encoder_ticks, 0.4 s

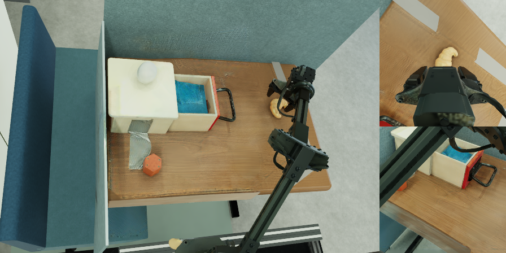R joints -29 49 -35 -4 65 20, 427 -251 48, 11 -14 -98, -74 -67 2, 56. Camera -6 251 788, 41 -27 -87, -10 -96 25
1716,2605,1646,1998,2786,2271,56

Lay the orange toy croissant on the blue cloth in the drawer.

1708,2612,1643,2006,2779,2257,56
